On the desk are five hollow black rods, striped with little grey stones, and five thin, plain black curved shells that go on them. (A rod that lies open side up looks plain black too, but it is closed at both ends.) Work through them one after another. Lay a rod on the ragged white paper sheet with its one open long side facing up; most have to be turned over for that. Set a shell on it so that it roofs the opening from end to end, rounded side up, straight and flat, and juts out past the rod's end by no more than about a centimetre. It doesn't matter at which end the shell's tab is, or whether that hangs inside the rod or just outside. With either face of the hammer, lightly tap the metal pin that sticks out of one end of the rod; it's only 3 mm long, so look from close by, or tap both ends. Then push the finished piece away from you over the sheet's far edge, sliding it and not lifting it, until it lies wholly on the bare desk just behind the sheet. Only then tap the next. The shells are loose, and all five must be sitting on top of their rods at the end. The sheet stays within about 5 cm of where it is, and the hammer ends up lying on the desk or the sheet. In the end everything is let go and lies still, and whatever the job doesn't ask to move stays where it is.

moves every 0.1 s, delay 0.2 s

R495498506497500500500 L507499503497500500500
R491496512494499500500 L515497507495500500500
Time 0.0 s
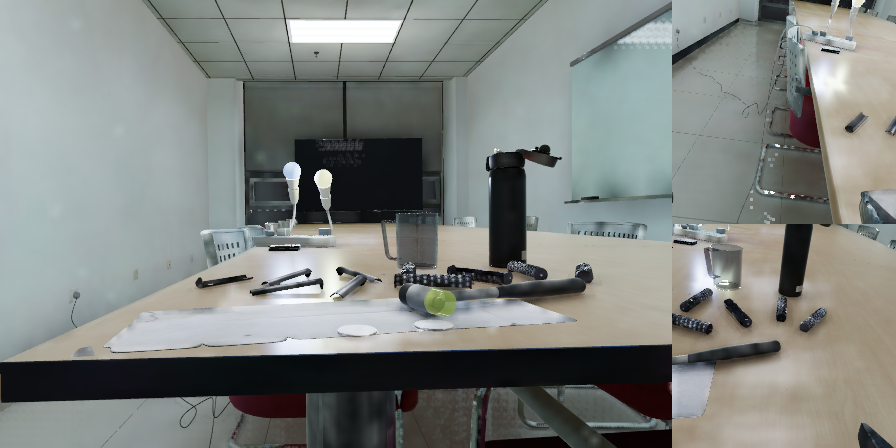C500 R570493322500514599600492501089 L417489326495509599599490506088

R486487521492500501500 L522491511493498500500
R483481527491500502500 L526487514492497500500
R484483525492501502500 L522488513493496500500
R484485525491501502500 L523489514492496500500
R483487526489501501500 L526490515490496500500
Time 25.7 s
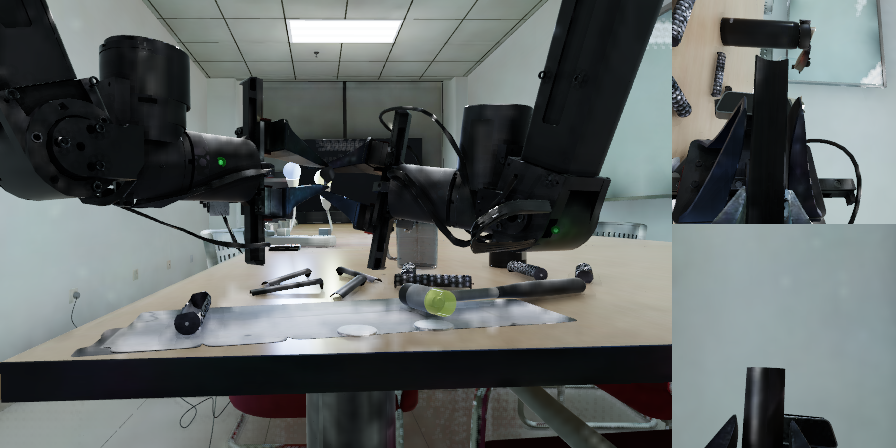C500 R494489375414484549481598497018 L496490363575501566499400502017

R501501501500500500484
R501501501500500500484
L501499500500501499526
L500499500500501499526
L500499500500500500521
L500502501
L499503501
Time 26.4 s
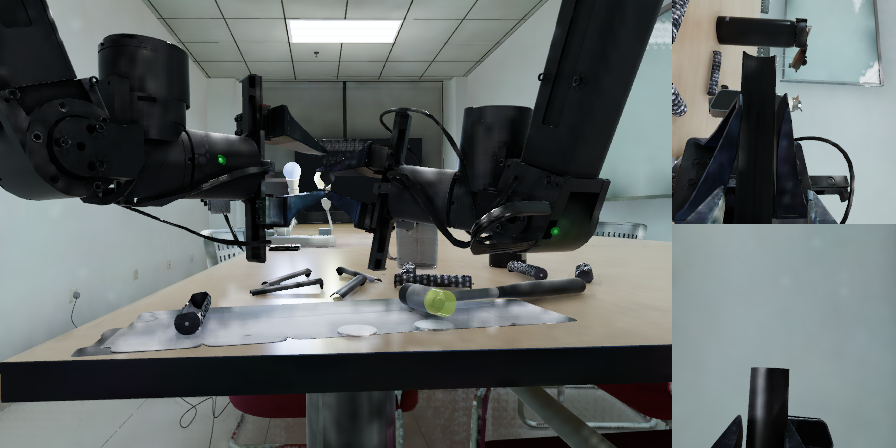C500 R495489375414485549481598497018 L497488363575499566498400500041

L499504501
L499504501
L493504495
L486504489
R499500499500500498490 L478503482500500502500
R498501498500500497490 L472502479501501504500
R498501498500500497490 L479502483501501504500
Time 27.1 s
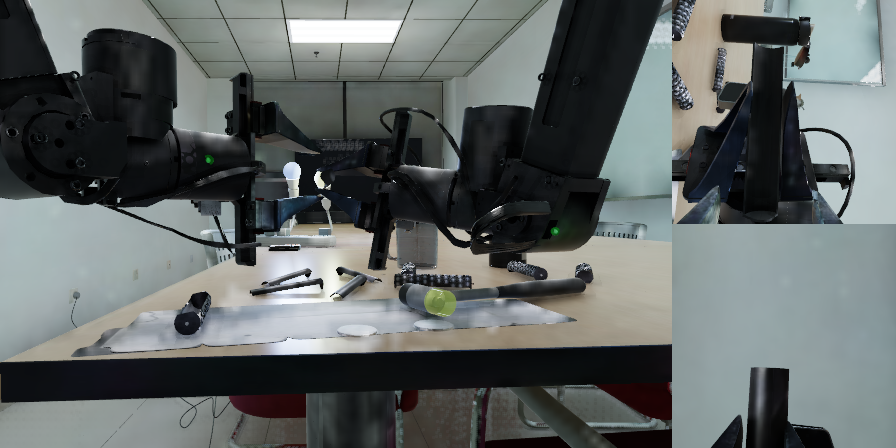C500 R495489375414485549481598497018 L492489359575501566499400502042

R496503495501500491490 L480505486502501510500
R493505491502500485490 L477509485501502516500
R491508489503499481490 L473512485501502520500
R490511488504499479490 L475516485501502522500
R491514488503500477490 L475518484501502523500
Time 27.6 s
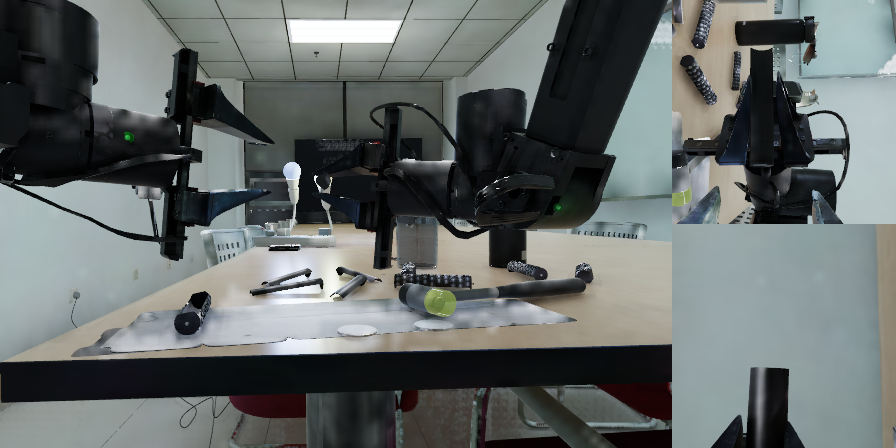C500 R493491372413498549497600499018 L480488352575509565515401496042

R491513488503500477490 L475517484501503523500
R492513488504500477490 L474517484501503523500
R492513489504500477490 L474518484500503523500
R492512489504500477490 L474518483500502523500
R492511488504500477490 L474517483500502523500
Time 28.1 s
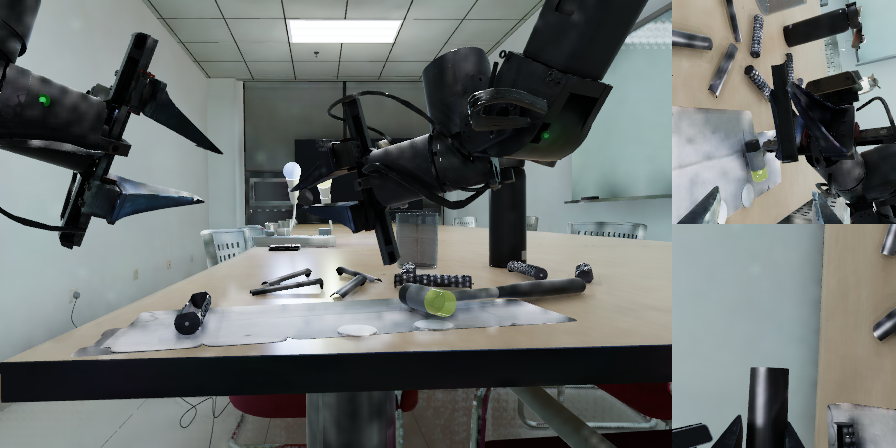C500 R488495367415523548528596504018 L469491346571528565543410491042

R493512488504500477490 L473516484501502523500
R494511488504500477490 L472516485500502523500
R495511488503500477490 L473514485501502523500
R494510488503500477490 L473513485501502523500
R495510488504500477490 L472513484501502523500
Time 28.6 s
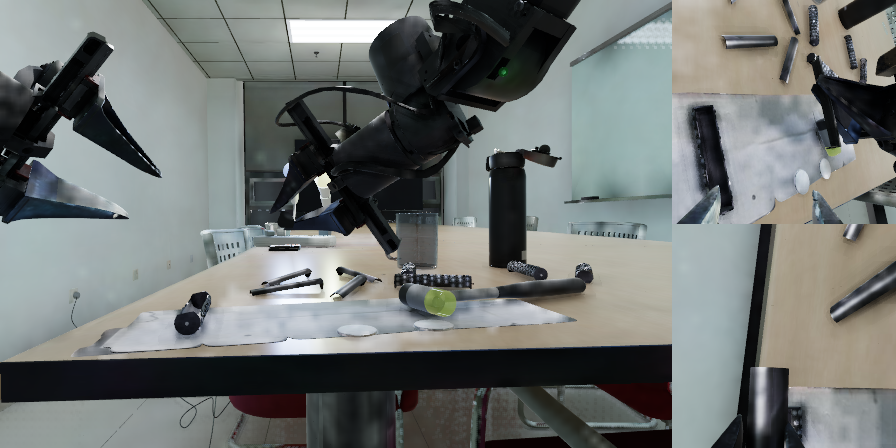C500 R484501362429550550562578510018 L455495339558549565573433485042

R495510488504500477490 L472513484500502523500
R496511489503500477490 L472513484500502522500
R496512489503500476490 L472512485500502522500
R497514487503501476490 L472512484501503522500
R498513488503501477490 L473512484500502522500
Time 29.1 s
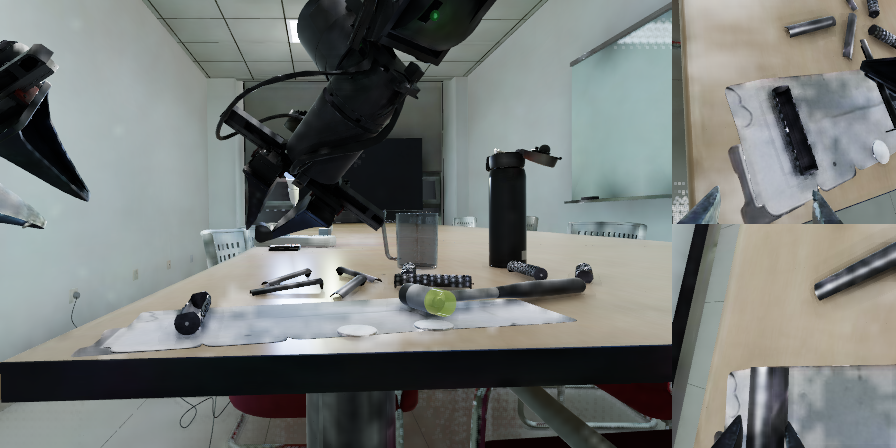C500 R479504357448568552584552515018 L442498332541562567590462480042

R500509492502501484490 L482511488499502515500
R502508494501501486490 L484511490498501513500
R501507494501501486490 L485510490499501512500
R500507492502500486490 L484509490499501512500
R501506493501500489490 L488508492498501509500
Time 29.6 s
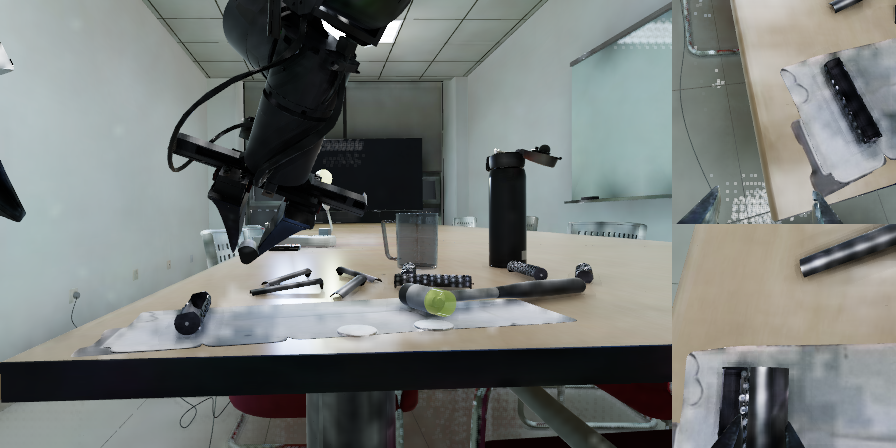C500 R477508354467577554594529517018 L434500328527568568596486476042

R502505495501501489490 L491508493498500507500
R501505496502501488490 L493507494498500505500
R500506493502501487490 L493507494498500505500
R501506493501500488490 L493507494498500504500
R502504494501501489490 L495507495497500503500
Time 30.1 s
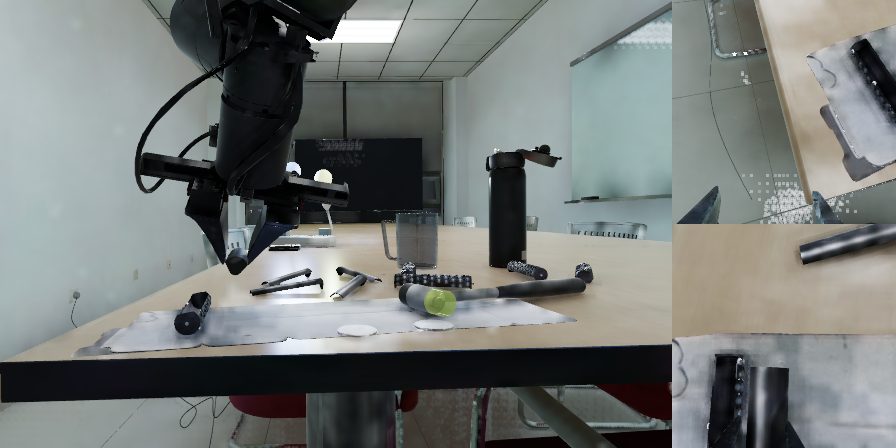C500 R475510351478580556597514518018 L430501326521569569597496475042

R502504495502501489490 L498506497497500502500
R503503496502501492490 L499505497497500501500
R505502498501501495490 L499504498
R505499500500501497490 L499504498
R505499500 L499504498
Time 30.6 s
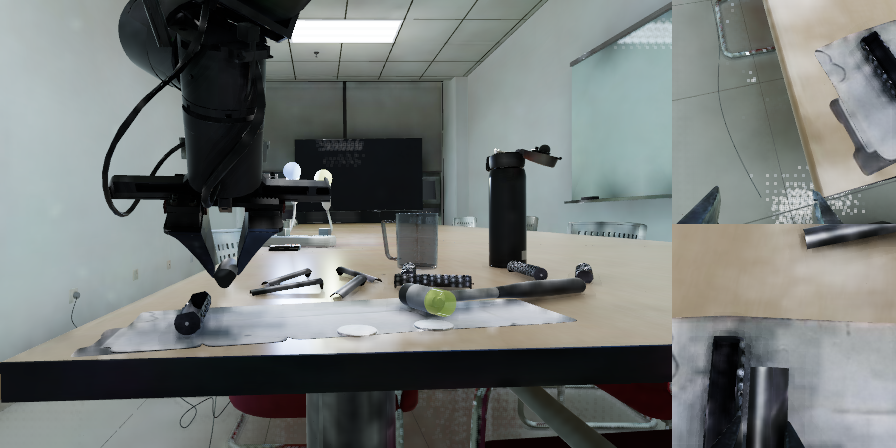C500 R474512349488581557598502519018 L429501326519569570597499475042

R505500500 L499503498
R504501500 L500504498
R504501500 L500503498
R504501500 L499503498
R504500500 L499504498
R504500500 L499504498
R504500500 L500503498
R504501500 L500503498
R505501499 L499503498
R504500500 L499504498
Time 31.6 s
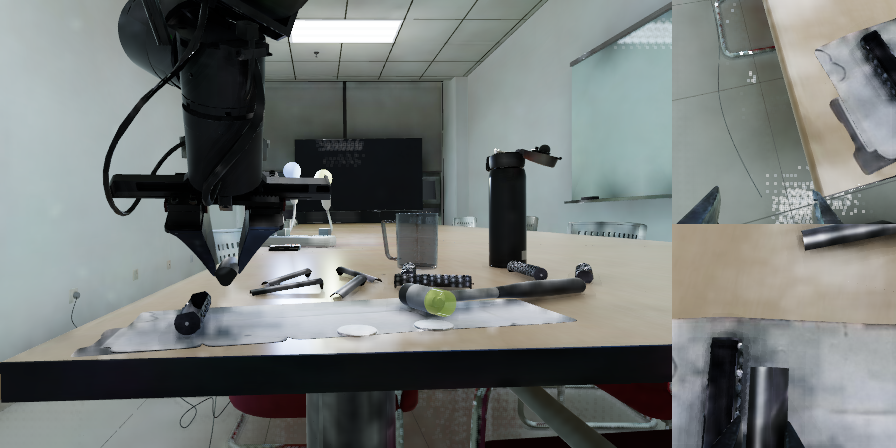C500 R474511349488581557598501519018 L429502326519570569597499475042

R504500500 L499504498
R500501501 L500503498
R496502503 L500503498
R489503506 L499504498
R486504506 L499504498
R489503503 L499503498
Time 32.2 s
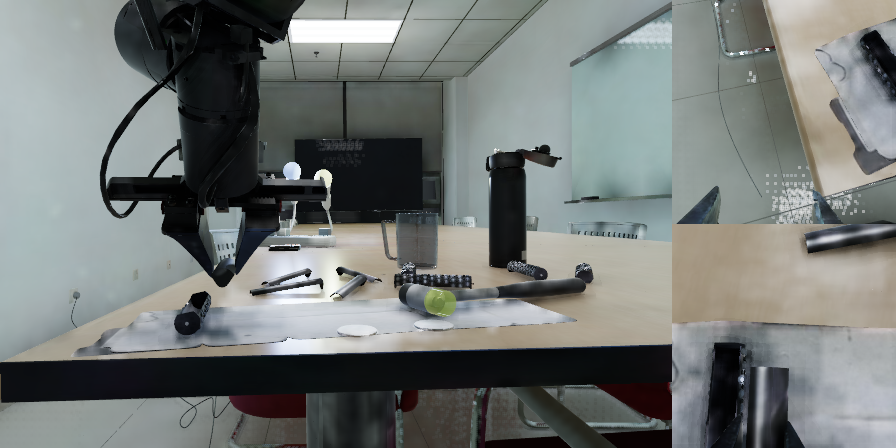C500 R471512351488581557598501519018 L429502326519570569597499475042

R492504502500500499490 L500503498
R493505503 L500504498
R494505503 L499503498
R497504501 L499503498
R499504499 L500504498
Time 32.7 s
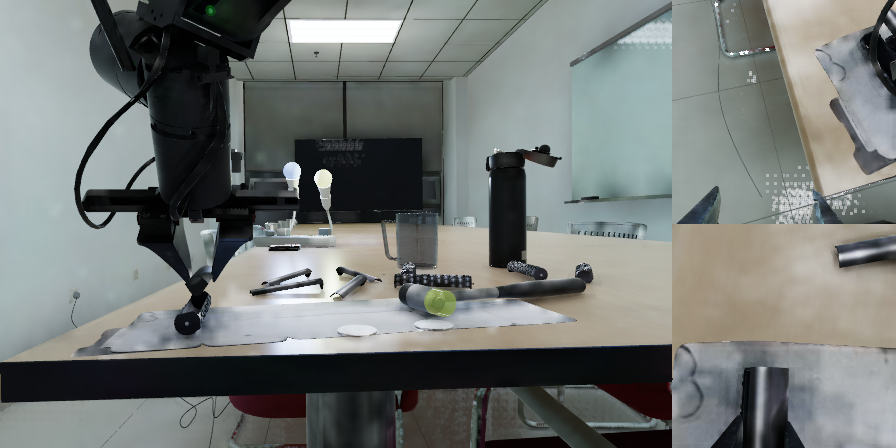C500 R466514353488581557598501519018 L429502326519570569597499475042

R499506499 L500504498
R499507499 L499503498
R500506499 L499503498
R500505499 L499504498
R501504499 L499504498
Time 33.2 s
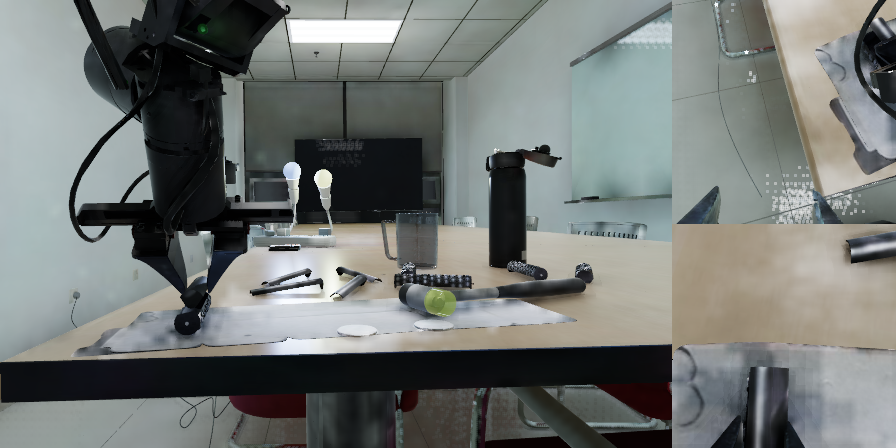C500 R465517353488582557598500519018 L429502326519570569597499475042

R501502499 L500504498
L500503498
L499503498
L499504498
L500504498
L500503498
L499503498
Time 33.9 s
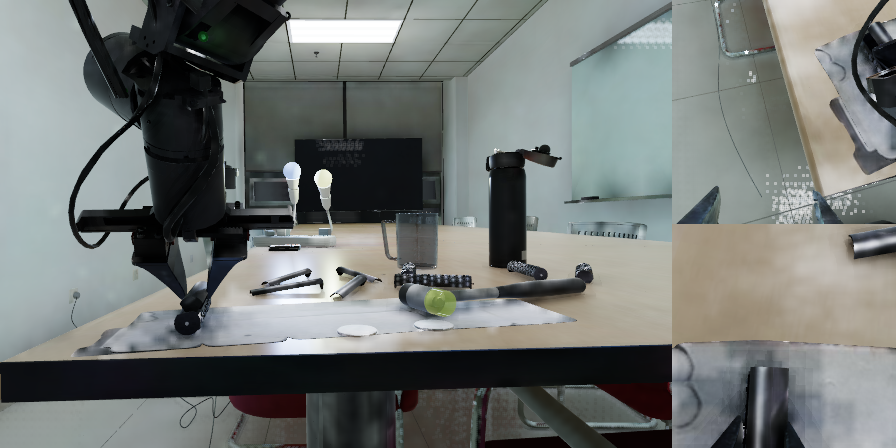C500 R465518353489581557598500519018 L429502326519570569597499475042

L499504498
L499504498
L500503498
L500503498
L499504498
R499500500 L499503498
R499499500 L500503498
L500504498
L499504498
L499503498
L499503498
L500504498
L500504498
L499503498
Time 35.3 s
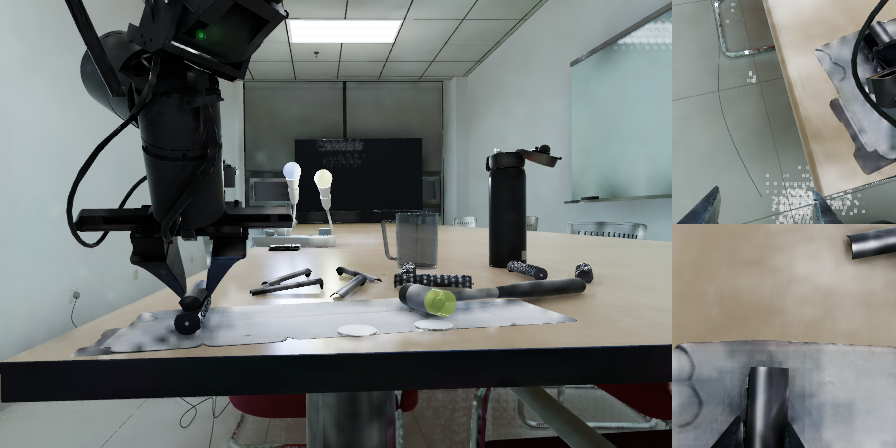C500 R465518353489581557598500519018 L429502326519570569597499475042

L499503498
L500504498
L500504498
L499504498
L499503498
L499503498
R500501500500500500516 L499504498
R500500500500500500516 L500504498
R500500500500500500513 L500503498
L499503498
L499503498
L500504498
L500504498
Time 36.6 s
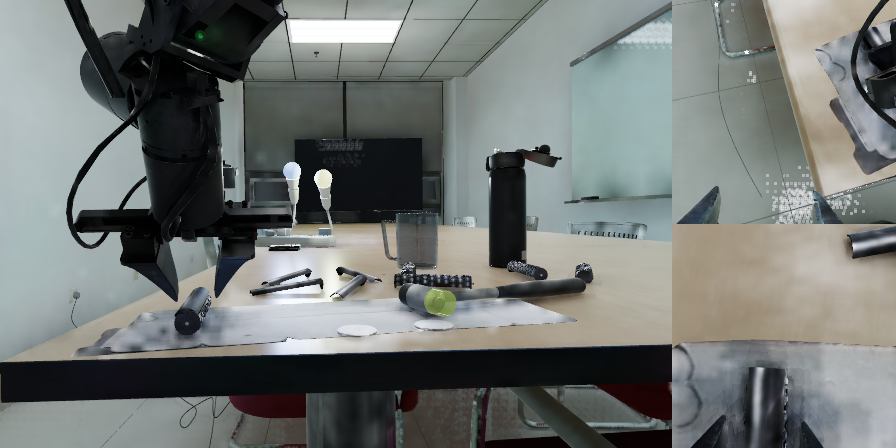C500 R465518353489581557598500519033 L429502326519570569597499475042

R500492500 L499503498
R501484500501499500500 L499503498
R507480501501494500500 L505504498
R513476502502490500500 L510504499
R518481504503484502500 L521503501
R521491505503480502500 L530502503
R513496505502485502500 L522500503499497499500
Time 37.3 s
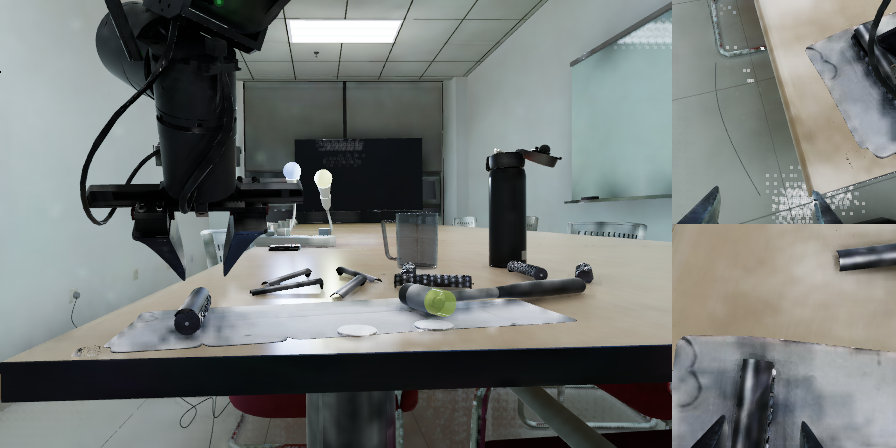C500 R470511352484581557596499529033 L433502325520571568596499473042

R511495505503485502500 L521500504500496499500
R513495502504482502500 L528500505500496500500
R512495502503484502500 L525500504500497500500
R514494505504483503500 L517500504499496500500
R519495505504479502500 L514500503500497500500
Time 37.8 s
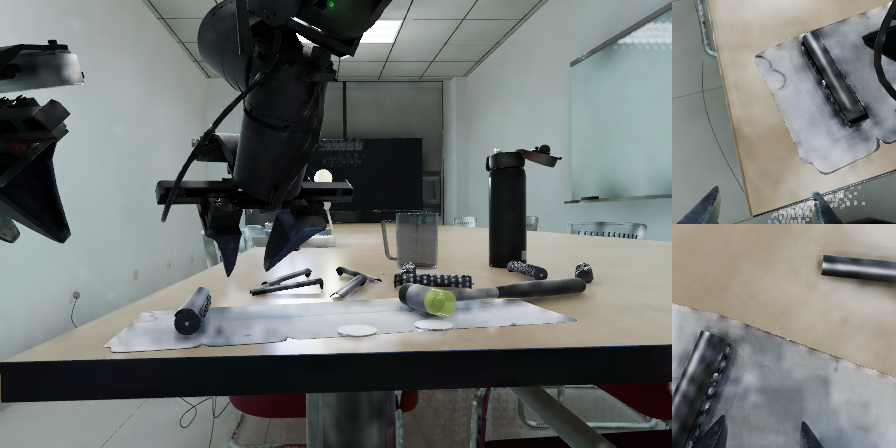C500 R479512354472580553588498548033 L446503326520571568596499472042

R521495504504476502500 L509501502
R522494504505475503500 L501501502
R522495504505475503500 L498501502
R521495502505475502500 L498501501
R521496501505475502500 L498501500
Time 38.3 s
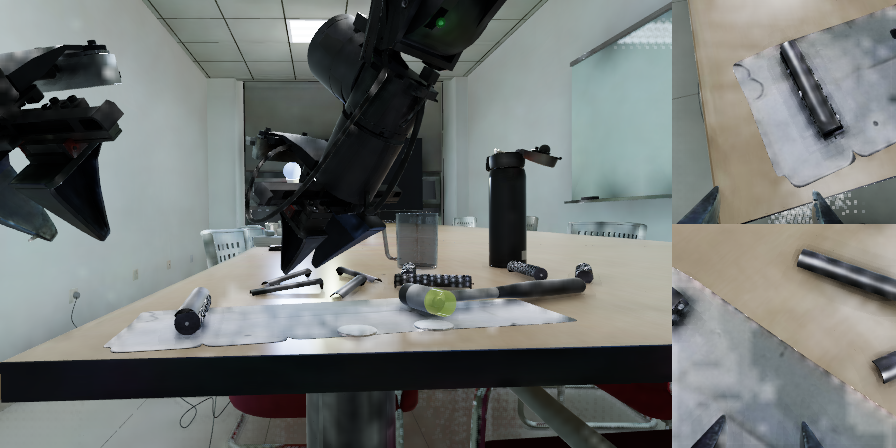C500 R491512357457577546570497571033 L451502327519570568597499474042

R522496501505475502500 L497501501
R523497500504474502500 L498501501
R524498498504474502500 L498501500
R523498498504474502500 L498502500
R523500498503474502500 L497502500
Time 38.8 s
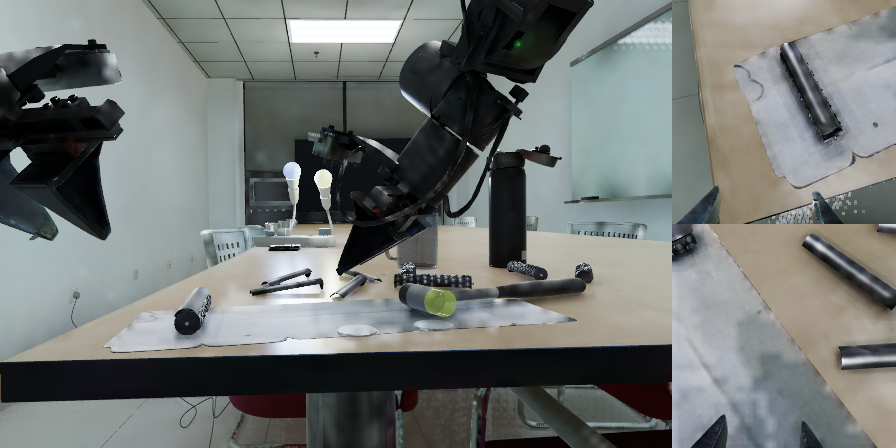C500 R506511359440574531539493592033 L451502327519570569597499474042

R523500497503474502500 L498502500
R524499496503475503500 L498502500
R524499496502475503500 L497502500
R524499496502474503500 L497502500
R524500495502475503500 L498502500
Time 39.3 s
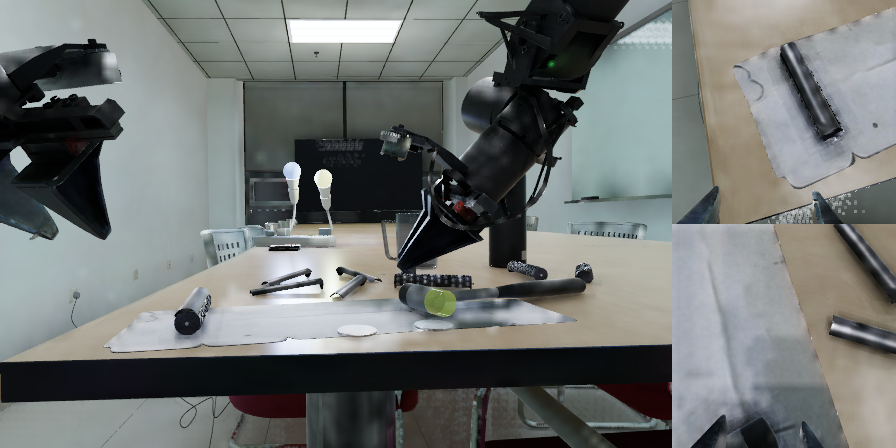C500 R519511362433573512505489599033 L451502327519570569597499474042

R521499493502477504500 L498502500
R513498493501483504500 L497502500
R509497493500486504500 L498502500
R508496495500488504500 L498502500
R509497495500490504500 L497502500
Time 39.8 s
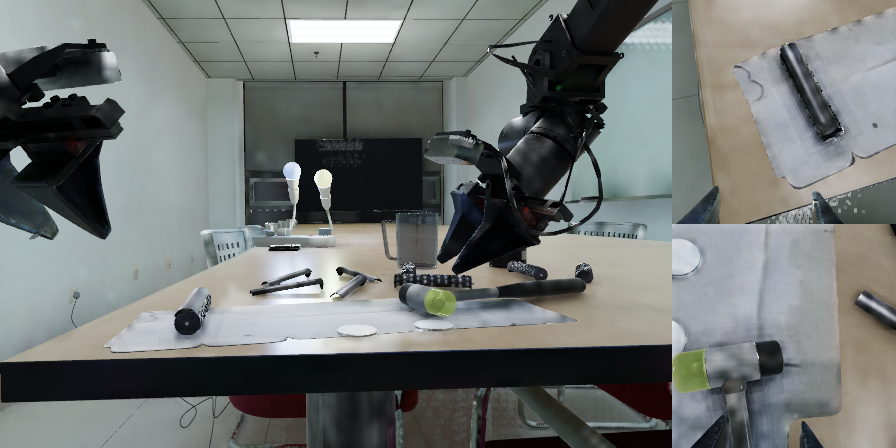C500 R529512362432573494476485596033 L451502327519570569597499474042

R507497495499492504500 L497502500
R505497496499493504500 L498502500
R501497496499495504500 L498502500
R502497496499495504500 L497502500
R504497497499495504500 L497502500
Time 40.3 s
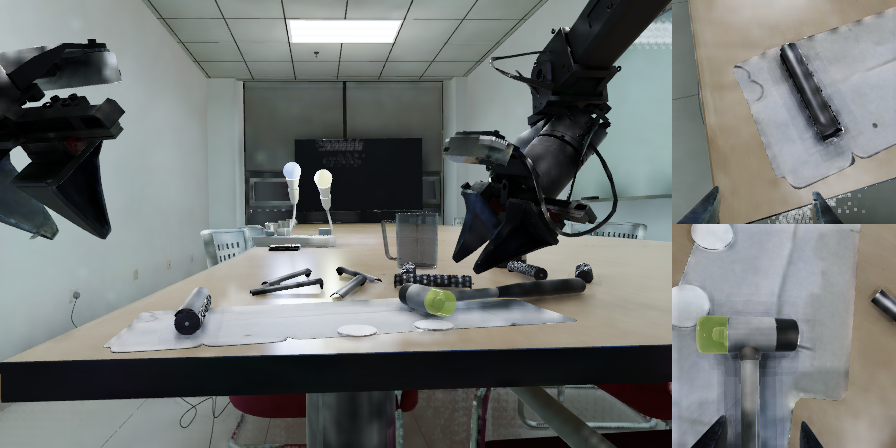C500 R534512362433573487464484592033 L451502327519570569597499474042

R505497497499494503500 L498502500
R503497496498496503500 L498502500
R500497495498498503500 L498502500
R498498495498500503500 L498502500
R498498497498500503500 L497502500
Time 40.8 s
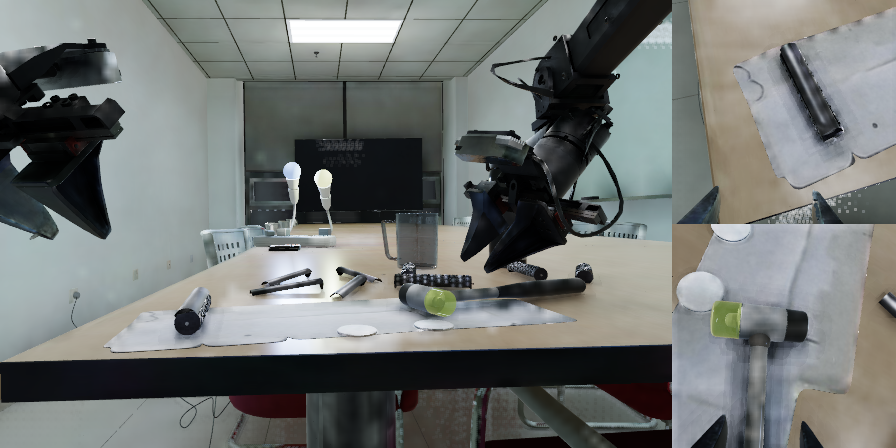C500 R536512362433572483458482589033 L451502327519570569597499474042

R498497497 L497502500
R498497497 L498502500
R498497497498501503500 L498502500
R498497497 L497502500
R498497497 L498502500
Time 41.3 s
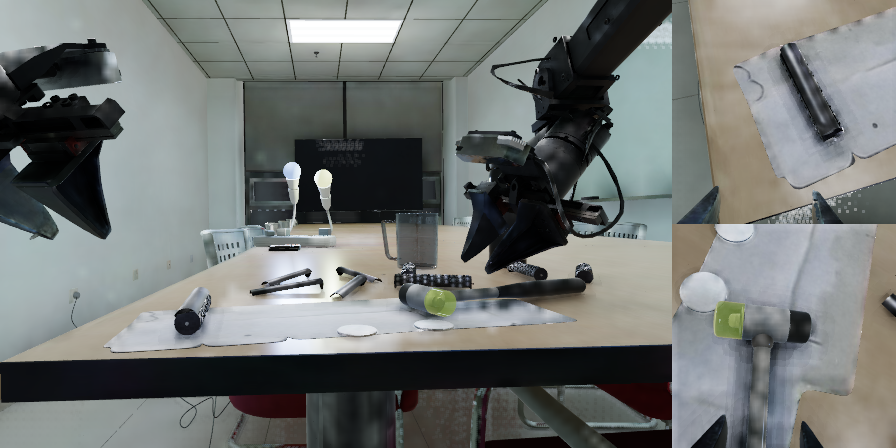C500 R536512362433572483458483589033 L451502327519570569597499474042

R497497497 L498502500
R498497498 L497502500
R497496498 L497502500
R497496498 L498502500
R497496498 L498502500
R498503499 L497502500
R498508500499500503500 L498502500
R498511500 L498502500
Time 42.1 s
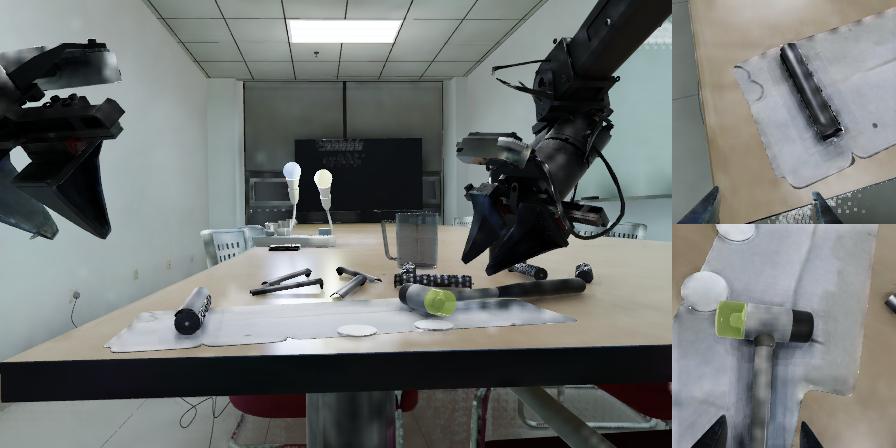C500 R536513362433572483458483589033 L451502327519570569597499474042

R498509500 L497502500
R498507500 L498502500
R498507499 L498502500
R498507498 L497502500
R498507499 L497502500
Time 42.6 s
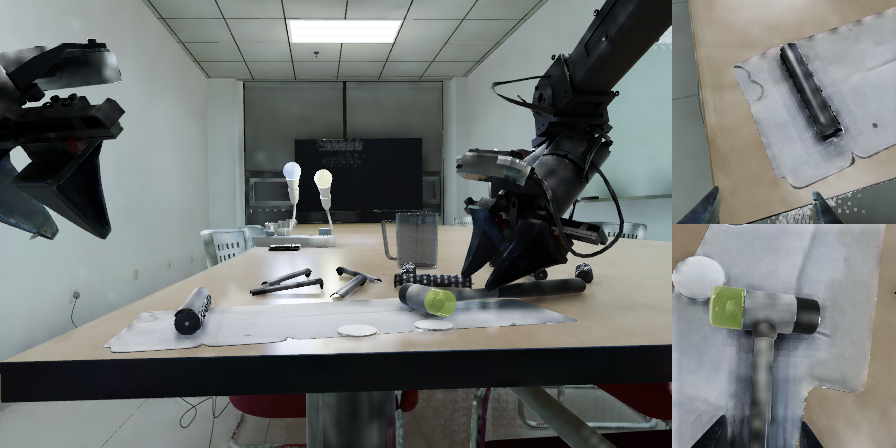C500 R536517362433572482458483589033 L451502327519570569597499474042

R498506499 L498502500
R498504498 L498502500
R498501498 L497502500
R498500499 L498502500
R498499499 L498502500
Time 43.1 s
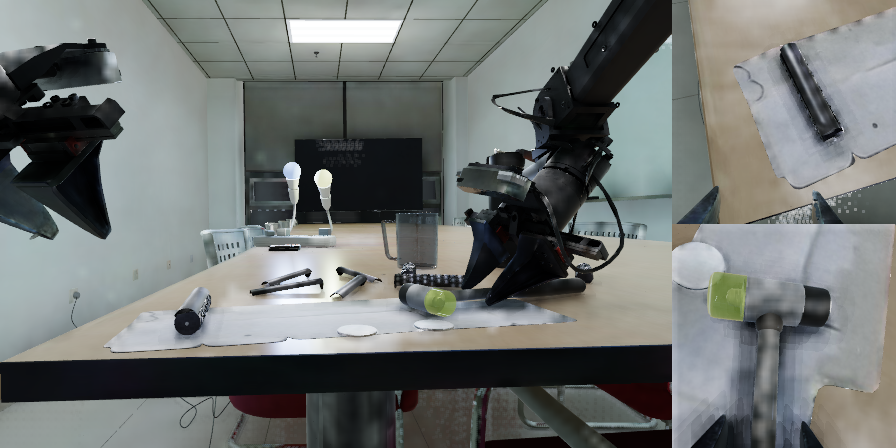C500 R536520362433572482458483589033 L451502327519570569597499474042

R498499498 L498502500
R498498499 L497502500
R498498499 L497502500
R498498498 L498502500
R498498498 L498502500
R498498499 L498502500
R498498499 L498502500
R498498499 L497502500
R498498498 L497502500
R498498498 L498502500
R498498498 L498502500
R498499499 L497502500
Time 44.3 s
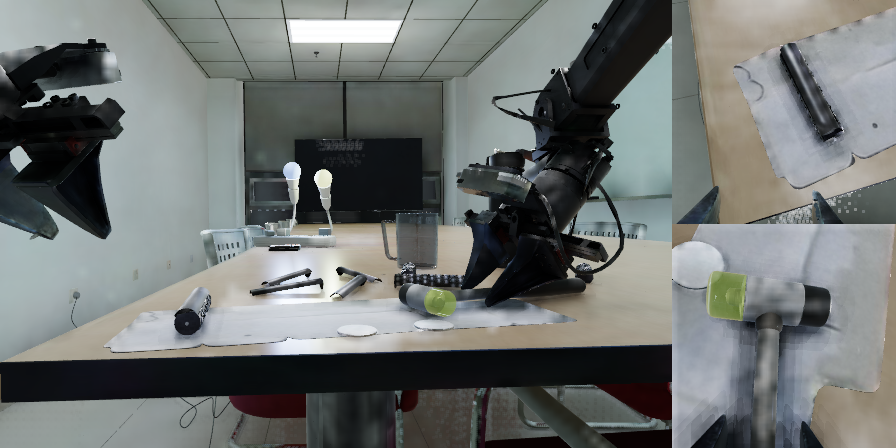C500 R536520362432571482458483589033 L451502327519570569597499474042

R498499499499500501468 L498502500
R499498498499500501468 L498502500
R499498498499500501481 L498502500
R498499499499500502490 L497502500
R498499498499500502490 L497502500
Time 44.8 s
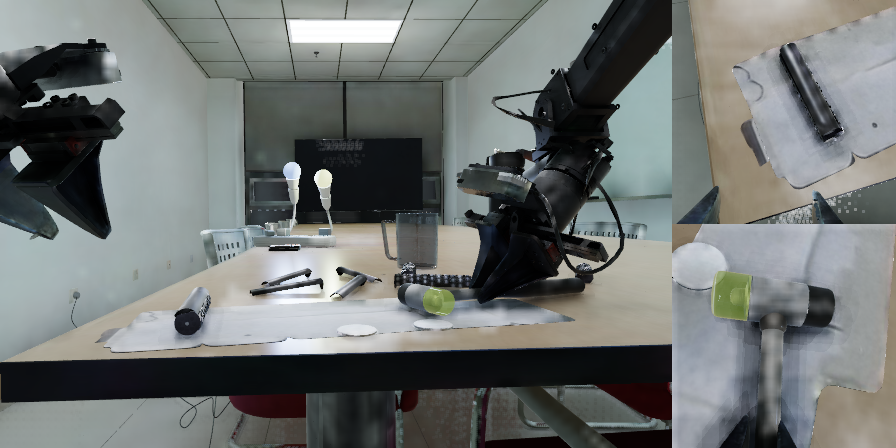C500 R536520362432571482458483589011 L451502327519570569597499474042

R498498498499500502490 L498502500
R498490499 L498502500
R499482499 L497502500
R492473493500501501490 L497502500
R484468487500502501490 L498502500
R473473481500504500490 L498502500
R467483478501505500490 L498502500
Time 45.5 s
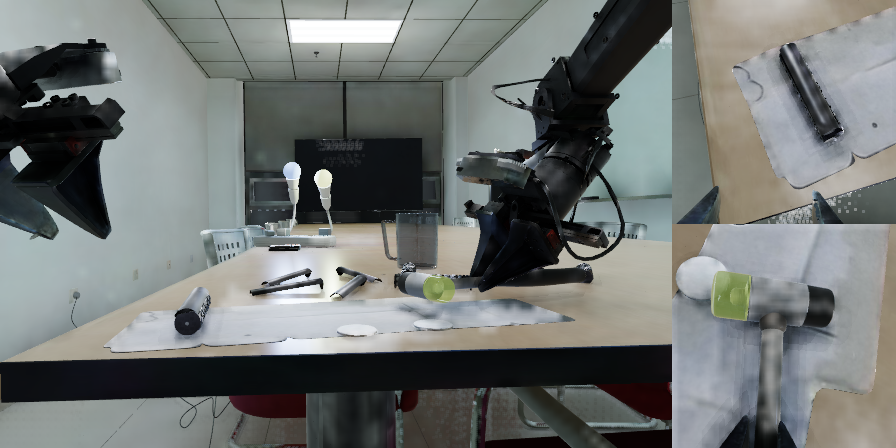C500 R534514361433572482459484590011 L451502327519570569597499474042

R470490480501505500490 L498502500
R471492483501506500490 L497502500
R470492482502506499490 L497502500
R469492481502506499490 L498502500
R467492481502506500490 L498502500
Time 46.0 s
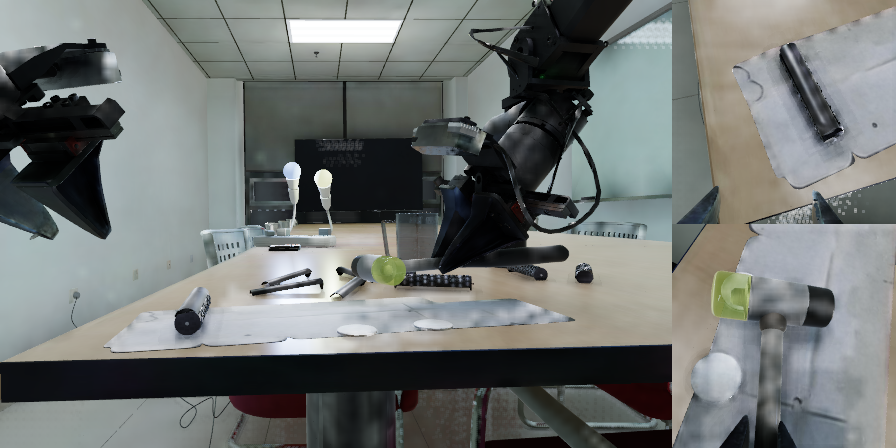C500 R521511350436575487464485592011 L451502327519570569597499474042

R468492481502507500490 L497502500
R469493482501506500490 L497502500
R468492482502506500490 L498502500
R468493481502506500490 L498502500
R468492481502506500490 L498502500
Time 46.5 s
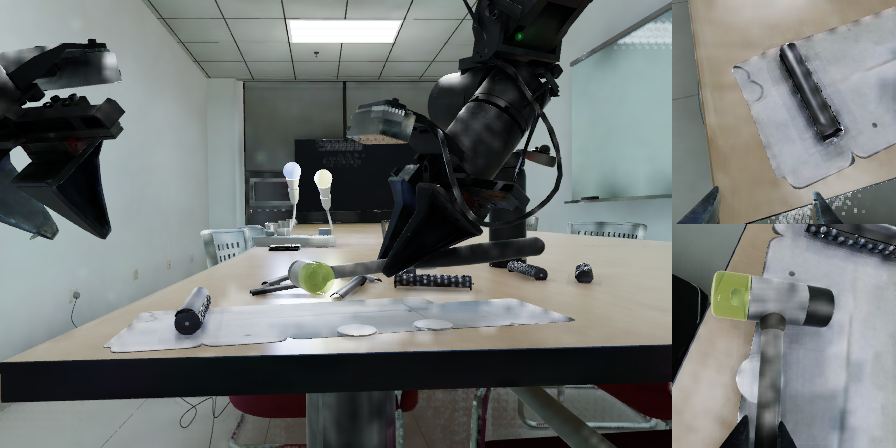C500 R507510339439579493470485594011 L451502327519570569597499474042

R469493483502506500490 L498502500
R472494485502506500490 L497502500
R476495487502505501490 L497502500
R481494492502504502490 L498502500
R486498495502503502490 L498502500
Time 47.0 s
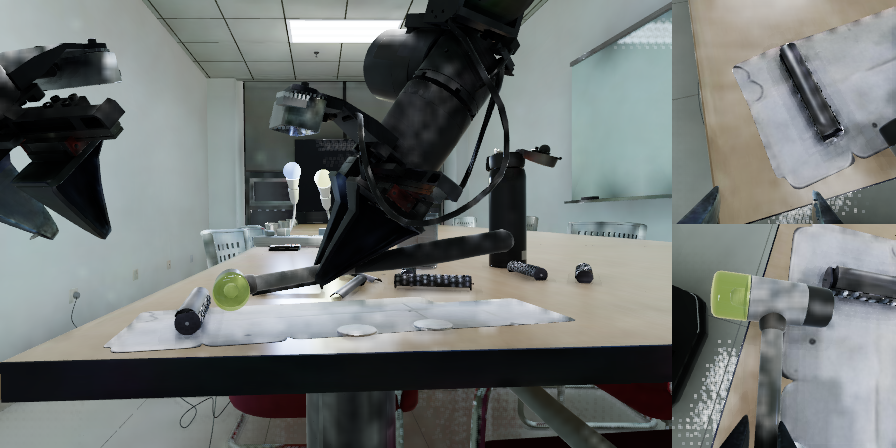C500 R494510329442581498476485596011 L451502327519570569597499474042

R488501497502502502490 L497502500
R490501498502502502490 L498502500
R490500499502501502490 L498502500
R491500499 L497502500
R493501500 L497502500
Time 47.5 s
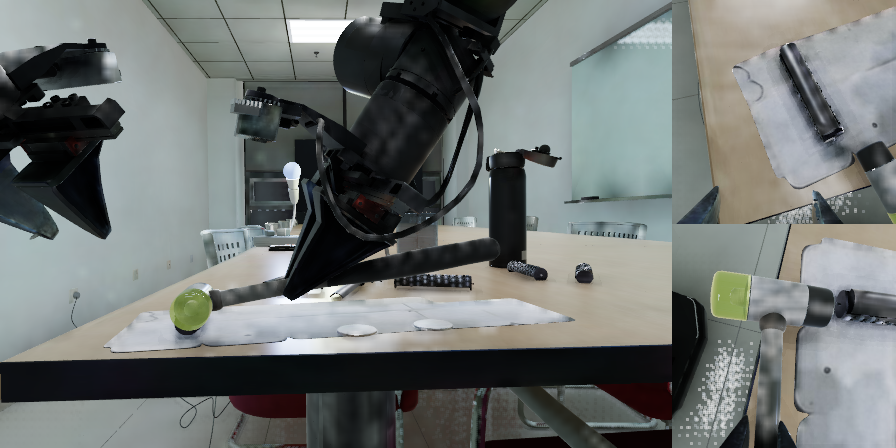C500 R490512327443582501479485597011 L451502327519570569597499474042

R495504501 L498502500
R496505503 L498502500
R496502503 L498502500
R496498503501500503490 L497502500
R496496502501500503490 L497502500
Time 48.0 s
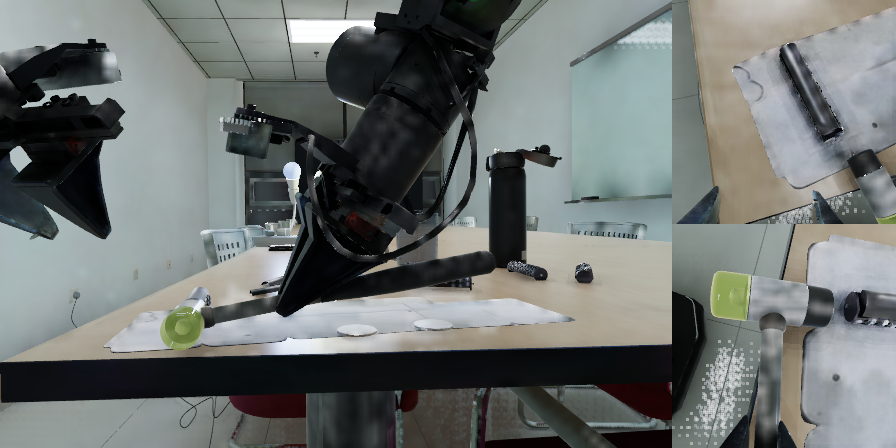C500 R489515326443582501479485597011 L451502327519570569597499474042

R496496502 L498502500
R496496502 L498502500
R496496502 L497502500
R496496502 L498502500
R496496502 L498502500
R496496502 L497502500
R496496502 L498502500
R496496501 L498502500
R497497500 L497502500
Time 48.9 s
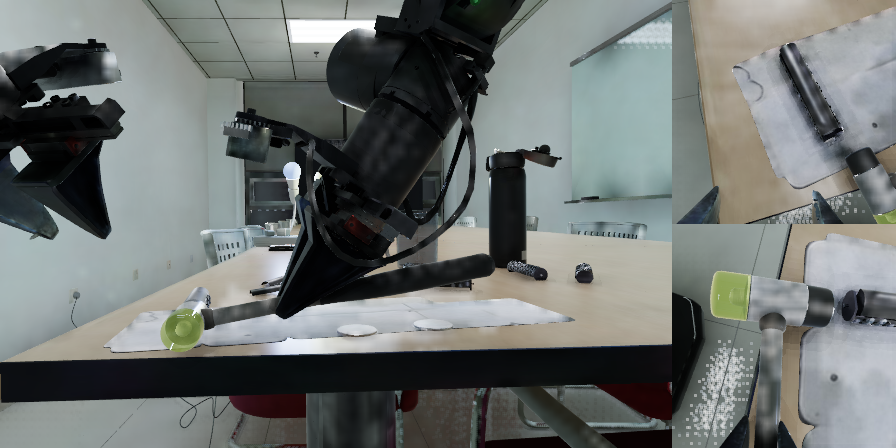C500 R489515327442582502479484596011 L451502327519570569597499474042

R498498499 L497502500
R499498500 L498502500
R499498500 L498502500
R499498500 L498502500
R499498499 L497502500
R499498499 L497502500
L498502500
R499498500 L498502500
R499498500 L497502500
L497502500
R497503501 L498502500
R494507502 L498502500
R494507509 L498502500
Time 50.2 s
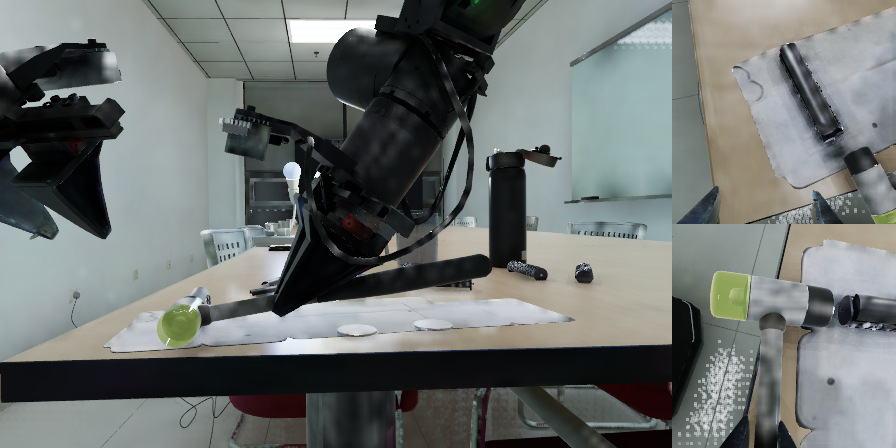C500 R488515327441581502480483596011 L451502327519570569597499474042

R495504514 L498502500
R496499517 L497502500
R498499511 L497502500
R500501504 L498502500
L498502500
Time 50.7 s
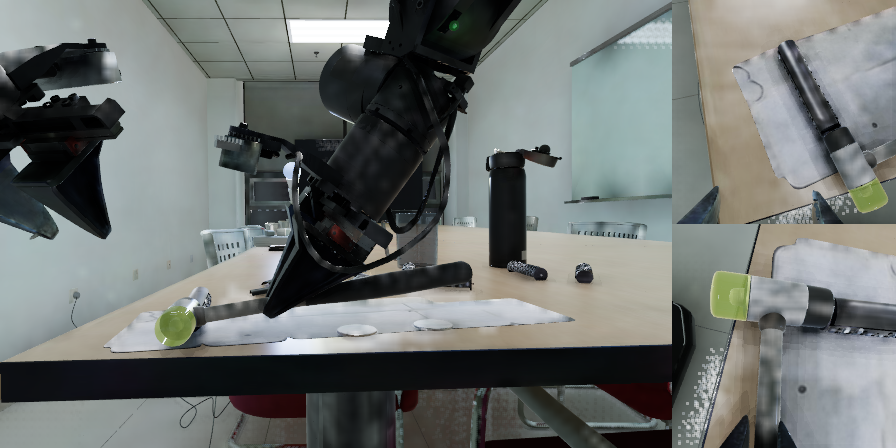C500 R486516333441580502480483597011 L451502327519570569597499474042

R501500496 L498502500
R501499493 L498502500
R502498491 L497502500
R501496491 L497502500
R501495492 L498502500
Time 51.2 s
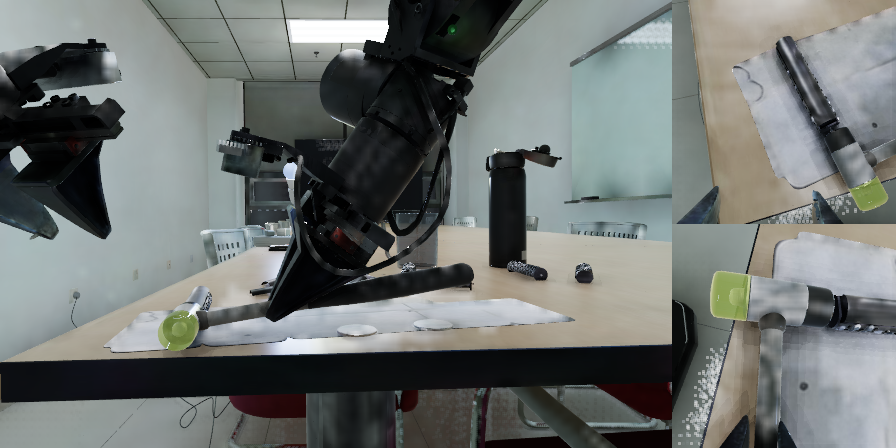C500 R487517331441581501479484597011 L451502327519570569597499474042

R501496492 L498502500
R500497495 L498502500
R500498498 L497502500
L497502500
L498502500
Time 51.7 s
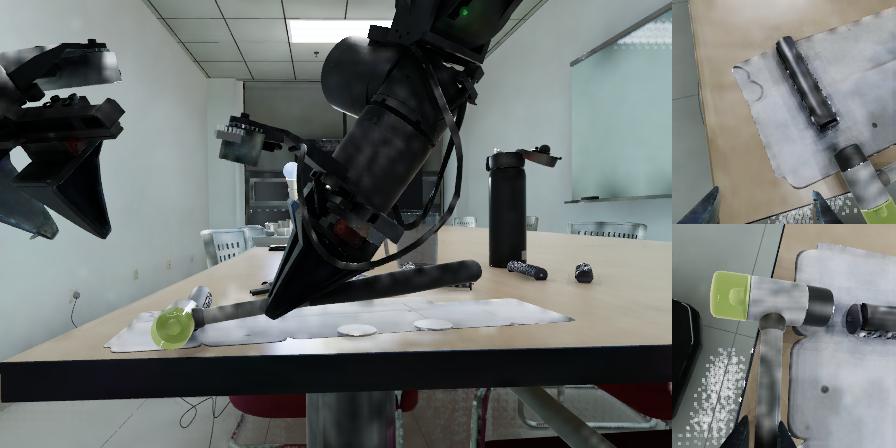C500 R487516328441581501479484596011 L451502327519570569597499474042

L498502500
L497502500
L497502500
L498502500
L498502500
L498502500
L498502500
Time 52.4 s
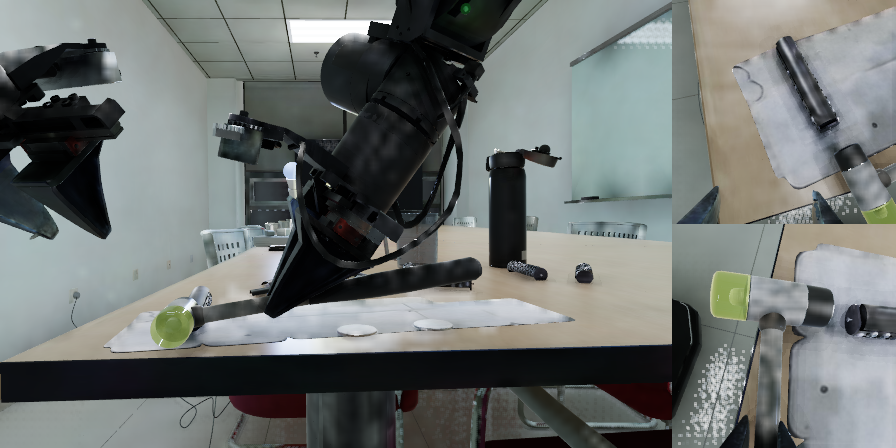C500 R487515328441581501479483596011 L451502327519570569597499474042

L497502500
L497502500
L498502500
R502493501 L498502500
R505486502 L498502500
R517483508500501501490 L500504501499496501489
R528484513 L503506503499493501489
R523491509 L502504503499493501493
R524497509499500501490 L505504505499491500488
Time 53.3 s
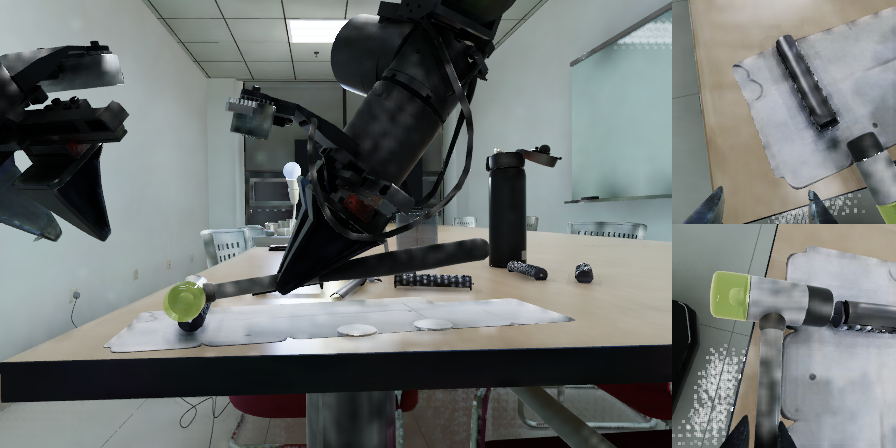C500 R492510331440580503481482597011 L452503327517571569597499477032

R527499509499499503490 L508507506499488500489
R533499511499499503490 L510509506500485501494
R522500508 L504505504501489501500
R521501506498499502490 L504505505501488500489
R525500507498498504490 L508507506500486500489
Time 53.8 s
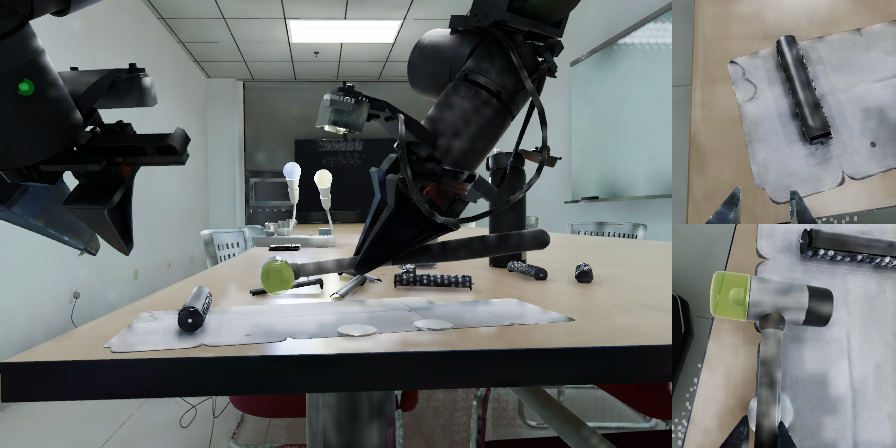C500 R506509338440580506485482597011 L457506329507571570600499491021

R534501513498500504490 L511510507500484501493
R522502507 L504507504500488501500
R519501505498498502490 L502508503500490502500
R523500507498498503490 L506511504500489502500
R533501512498500503490 L509515505499488502500
